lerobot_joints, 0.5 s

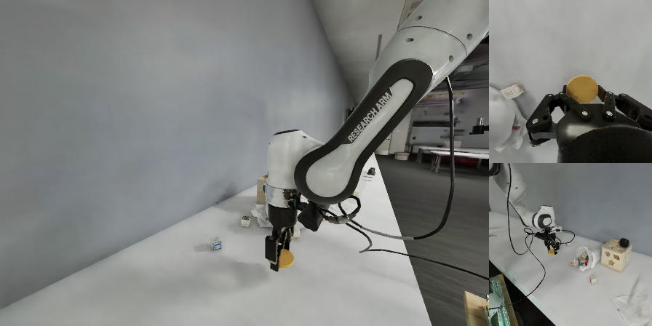R joints 1 10 18 -137 -8 147 11, 468 164 41, -1 -1 -100, -26 97 -1, 72. Camera 222 522 391, 73 -65 -19, -66 -75 2
{"j1.pos": 0.9, "j2.pos": 10.5, "j3.pos": 17.9, "j4.pos": -137.3, "j5.pos": -7.8, "j6.pos": 147.1, "j7.pos": 11.0, "grip.pos": 83}

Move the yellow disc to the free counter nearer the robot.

{"j1.pos": 0.6, "j2.pos": 10.2, "j3.pos": 18.6, "j4.pos": -140.7, "j5.pos": -8.1, "j6.pos": 150.8, "j7.pos": 7.3, "grip.pos": 36}
